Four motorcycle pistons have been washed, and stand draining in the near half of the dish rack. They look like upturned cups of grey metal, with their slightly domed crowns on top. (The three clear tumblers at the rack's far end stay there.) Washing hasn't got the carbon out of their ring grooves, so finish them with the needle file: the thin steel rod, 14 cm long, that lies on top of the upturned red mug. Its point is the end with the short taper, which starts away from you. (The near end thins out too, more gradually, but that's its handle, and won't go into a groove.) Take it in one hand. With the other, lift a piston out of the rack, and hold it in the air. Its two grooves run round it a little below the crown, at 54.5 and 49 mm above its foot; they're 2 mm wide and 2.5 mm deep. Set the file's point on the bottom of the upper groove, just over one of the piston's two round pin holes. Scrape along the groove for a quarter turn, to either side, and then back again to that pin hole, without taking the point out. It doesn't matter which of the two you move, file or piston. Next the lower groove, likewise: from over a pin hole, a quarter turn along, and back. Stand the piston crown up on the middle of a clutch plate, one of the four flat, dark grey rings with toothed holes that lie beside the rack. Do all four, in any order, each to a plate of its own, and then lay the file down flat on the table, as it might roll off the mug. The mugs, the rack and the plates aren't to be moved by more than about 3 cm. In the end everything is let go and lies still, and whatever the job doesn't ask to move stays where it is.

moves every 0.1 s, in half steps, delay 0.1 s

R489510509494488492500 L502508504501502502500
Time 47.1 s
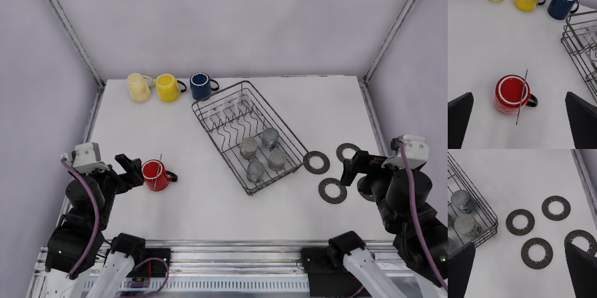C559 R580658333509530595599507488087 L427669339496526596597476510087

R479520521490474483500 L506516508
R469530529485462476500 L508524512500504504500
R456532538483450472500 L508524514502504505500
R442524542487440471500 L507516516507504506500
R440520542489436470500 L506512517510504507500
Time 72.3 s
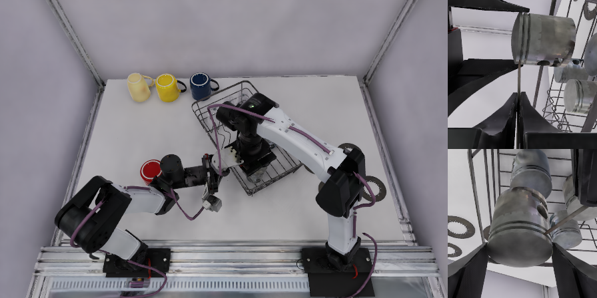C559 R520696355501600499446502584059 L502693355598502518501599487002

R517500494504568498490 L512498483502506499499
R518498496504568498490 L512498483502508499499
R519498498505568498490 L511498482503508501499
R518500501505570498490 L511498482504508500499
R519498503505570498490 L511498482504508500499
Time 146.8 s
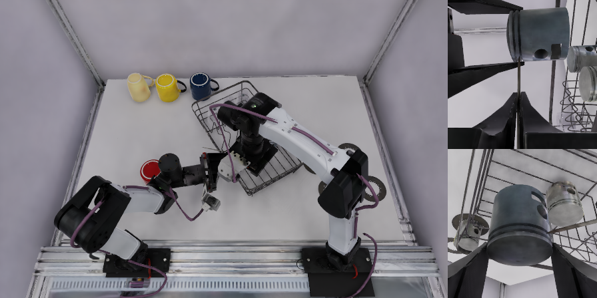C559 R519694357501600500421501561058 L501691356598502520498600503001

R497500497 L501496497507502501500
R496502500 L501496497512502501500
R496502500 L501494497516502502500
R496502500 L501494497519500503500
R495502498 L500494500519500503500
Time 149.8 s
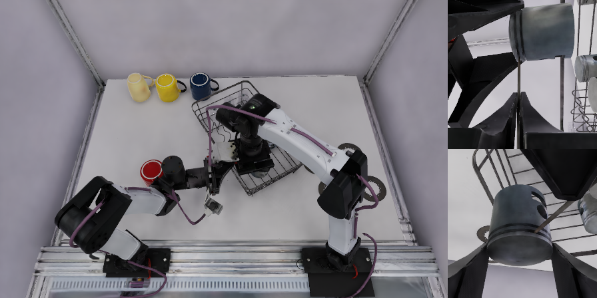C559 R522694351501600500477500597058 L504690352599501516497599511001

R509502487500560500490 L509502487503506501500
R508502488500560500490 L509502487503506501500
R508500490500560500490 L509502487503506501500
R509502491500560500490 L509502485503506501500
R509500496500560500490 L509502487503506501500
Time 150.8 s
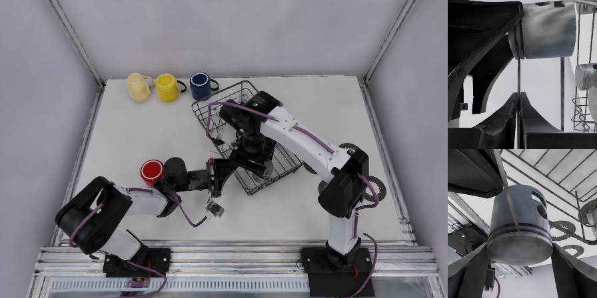C559 R523694347501600500543500590058 L506690350599501513498599511001

R503502501501558502490 L505502491
R503502501501556502490 L505502491
R502500504501550502490 L503502492
R502502504501544502490 L503502492
R505502506501530502490 L503502492
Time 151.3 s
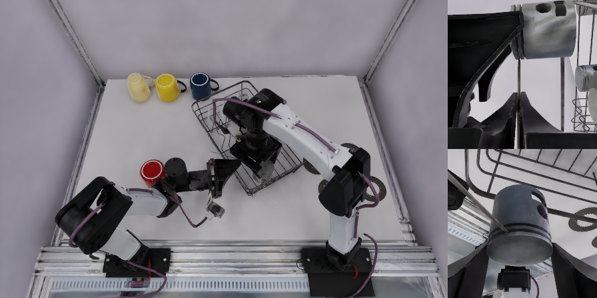C559 R524694346501600500569499573058 L506690350599501513498599511001

R505500506501516502490 L503502492
R503500507501508502490 L503502492
R502502505 L502502495
R501502506 L501502497
R501502506
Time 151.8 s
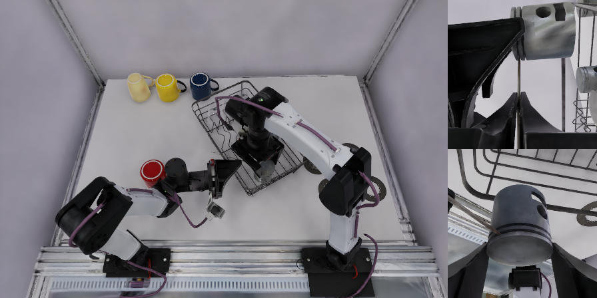C559 R524694346502600499575499567058 L507690349599501512498599512001

R501502506 L501502497
R500502504
R500502504
hold
hold
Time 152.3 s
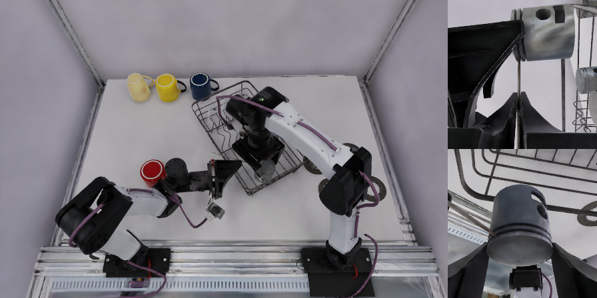C559 R525695346501600499575500566058 L507690349599501511497599512002

R497498503
R497498503
R497498503
R499498503
R499498503
R499498503
R498498501
R498498501
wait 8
R499498503502490499490 L498500501499502498500
R499498503502482499490
R500498504502468499490 L497500503497500499500
R502498504502460499490
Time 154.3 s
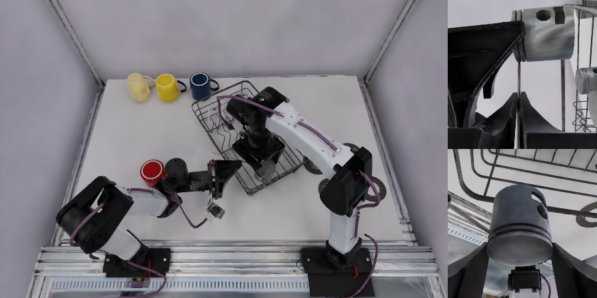C559 R525695347501600499574499567058 L507690349599501511497599512001

R500498504500448500490 L497500503
R498498501499440498490 L494500507
R499498498498434496490 L492500512
R500498496496432495490 L490498518498492501500
R502498495496430495490 L488498523500488500500
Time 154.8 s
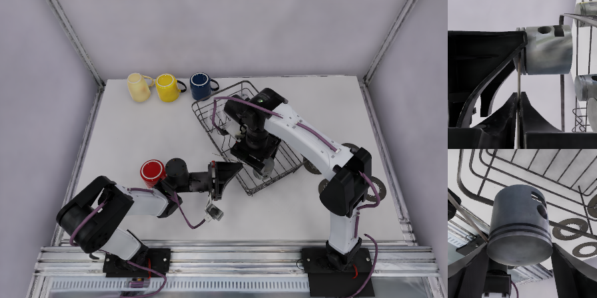C559 R524695350499600502553498585058 L507691347600501507498599511001

R506496493495430494490 L487498525500486500500
R506496493494430492490 L486498528500486500500
R507496492493430490490 L485496529500486500500
R509496491493430490490 L484496532500484500500
R509496491493430490490 L482496532499484498500
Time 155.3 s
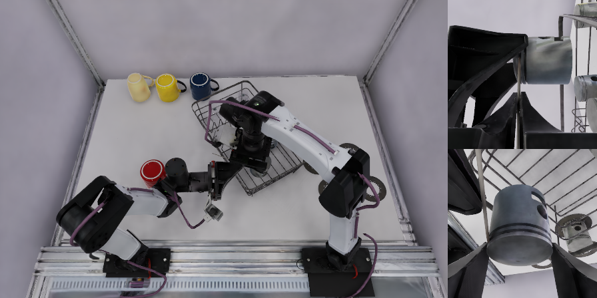C559 R522695352498600504520496598058 L507691347600502506498599511001

R510496493492428488490 L482498532500484500500
R508498494492428488490 L481498535500484500500
R509498491492428488490 L481498535500482500500
R507498492492428488490 L481498535500482500500
R507498492492430488490 L481498535500482500500
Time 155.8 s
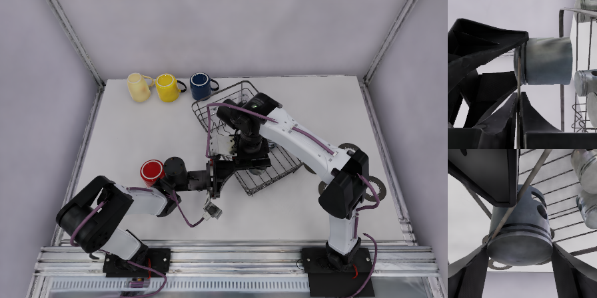C559 R520695354497600505482495598058 L506691348600501508498599511001

R507498492492430488490 L480498538500482500500
R507498492492430488490 L478498539498482501500
R506498493492428486490 L476500539498480501500
R506500493492428486490 L476500539498480501500
R506500493492428486490 L478500539498482501500
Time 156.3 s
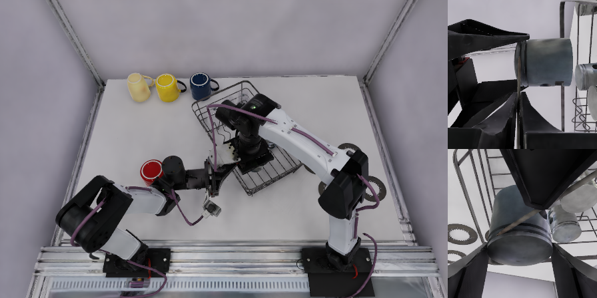C559 R518695357497600505448494585058 L504690351599501511498599511001

R507500492492434486490 L478500539498482501500
R508500490490440487490 L477500537498482501500
R513500485491460489490 L480500533498482501500
R516502482491476489490 L483500530498484501500
R517502479491486489490 L485500529498484501500
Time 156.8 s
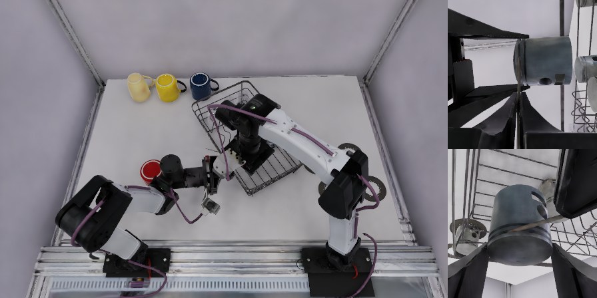C559 R516694359497600505425494566058 L503690353599501513497599511002

R519502478489490490490 L485500529498484501500
R519502478489492490490 L485500529498484501500
R519502478489492490490 L484500527498484501500
R517502479491494491490 L487500525498486501499
R518500481491496491490 L489500520498488501500
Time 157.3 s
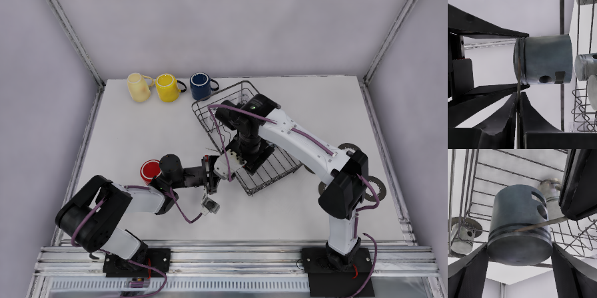C559 R516694359497600505423495563058 L502690353599501514497599511002

R518502481491498491490 L489500520498488501499
R516502482492500493490 L491500519498490501500
R511500486493500494490 L493502514498492501499
R502500495
R496500502 L508500490
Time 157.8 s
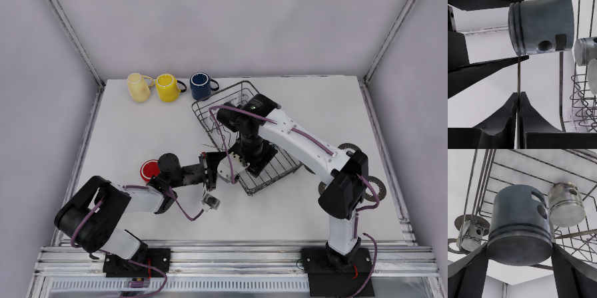C559 R519695356502600500422501562058 L500690357598501522496599511001

R493498508 L509500487499508498500
R493498508 L509498487499508498500
R493498510 L508498488499508498500
R493498510 L507498490502506499500
R493498510 L505498491
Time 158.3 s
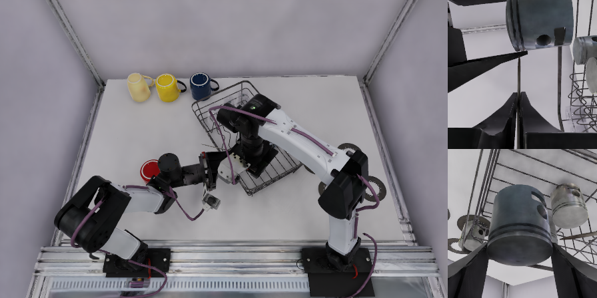C559 R519695356502600499422502562058 L500691357597502522496599510001

R493498508 L506498493
R494500507 L503498497
R496500506 L503498497
R497500503
R501502502
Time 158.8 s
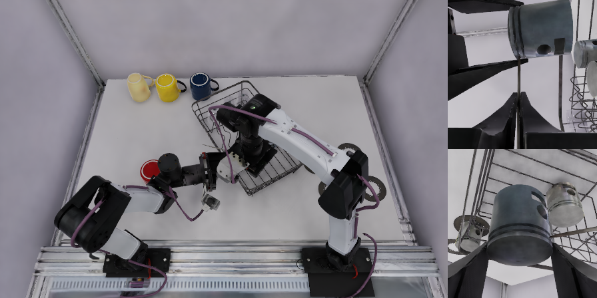C559 R518694356501600501422500562058 L500690357598501520497599510002

hold
hold
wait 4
R504502509497488499490 L496502506498498501500
R508502518499476498490 L492502510498496501500
R513502525499476498490 L487502515498494501500
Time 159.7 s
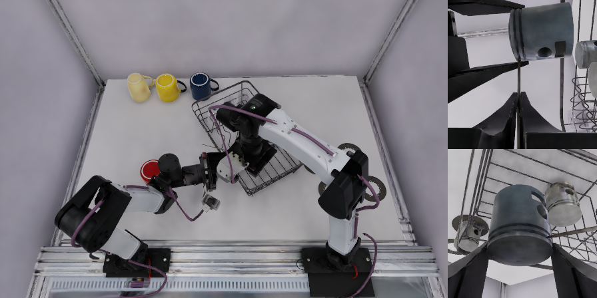C559 R518694357500600501420500560058 L500690356598501520497599511002

R518502525499480498490 L487502515498494501499
R519502522499488498490 L486502517498494501500
R516502517499490498490 L484502518498494501500
R513502514499492498490 L485502516498494501500
R509502511 L490502511
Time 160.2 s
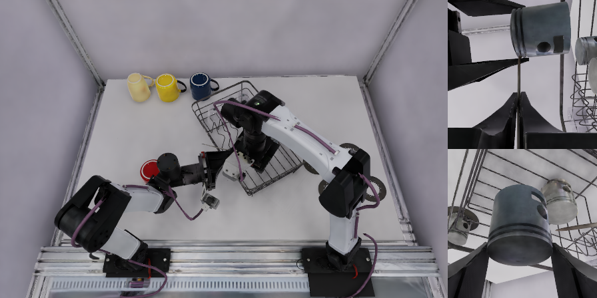C559 R520694360500600501415500553058 L499690358598501522497599511002

R510502508 L493502510
R510502502497510499490 L496504506494498501500
R511502500498520501490 L497504503488498499500
R507502497498522501490 L499504503490500498500
R504502494499518498490 L500504500490500498500
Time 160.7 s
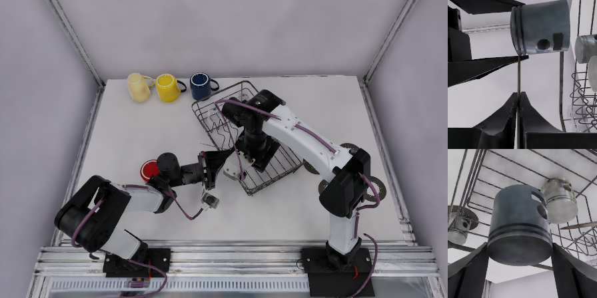C559 R520694360500600501416500554058 L499690358598501522497599510002

R502502495499512498490 L500504500493500499500
R503502497499508498490
R504502498499506498490
hold
hold
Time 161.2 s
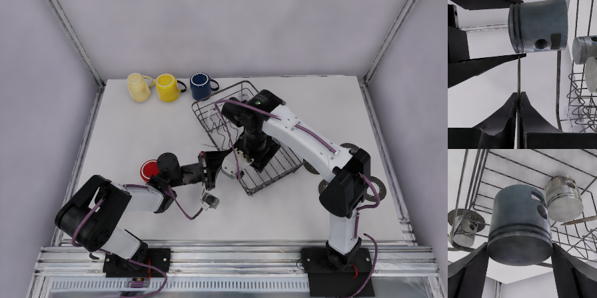C559 R521694360500600501419500559058 L499691358598501522497600508002

hold
hold
hold
hold
R495502494 L501498497
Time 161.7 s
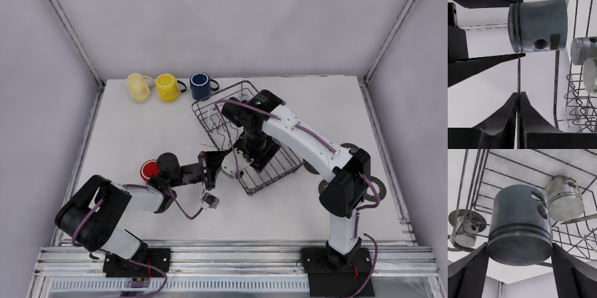C559 R521694360500600501420500560058 L499691358598501522497600506002

R491502489 L503498497
R489502485498502501490 L504498494500502500499
R489502485 L506498493
R492502488498504501490 L506498493500502500499
R493502490 L507498492
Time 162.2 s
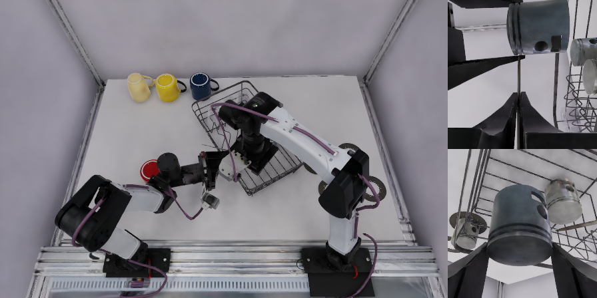C559 R519694358500600501420500561058 L500691358598501521497600506002

R496502491500504500490 L505498496
R497502493 L503498497500500500499
R498502495 L500498500504500500500
R498502495 L500496500507500501499
R496502495 L500494500512500503500
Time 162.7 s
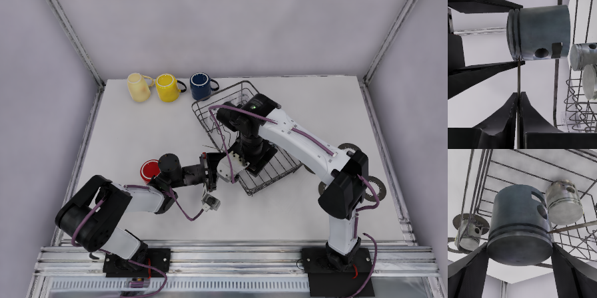C559 R518694357501600502422500562058 L500691357598501520498600506002

R496502495 L499494498517500503499
R496504495 L499492498521500504499
R496504495 L499492498524500505499
R496504495 L501492497524500505500
R496502495 L501492497524500505500
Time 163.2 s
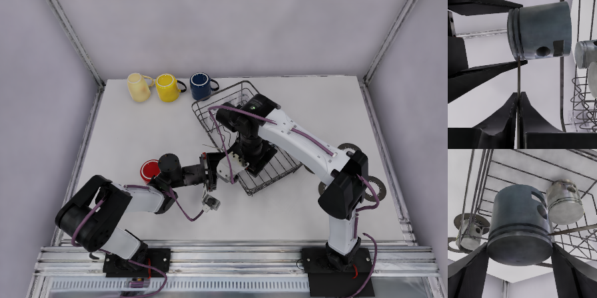C559 R518694357501600502422500563058 L501690356598501520496599513002

R496504495 L501492497520500504499
R498504495 L499494498514500502499
R500502496 L500500500500500500500
R504502498 L500502500486500498499
L502500499488500497499
